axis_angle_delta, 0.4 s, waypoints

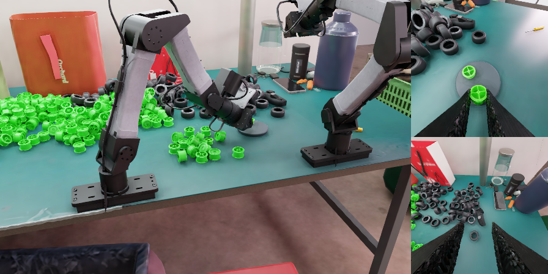R 306 -307 287, 81 0 -58, 0 -100 -1, 49. L 205 -119 41, 39 -69 -61, -87 -49 -1, 27. Camera -727 307 547, 84 -26 -48, -30 -96 0

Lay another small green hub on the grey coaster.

right position: 0.0 0.0 0.0; gripper: 5.0
left position: 0.6 -0.9 1.8; rotation: -0.86 -0.34 0.38 5.1; gripper: 1.6
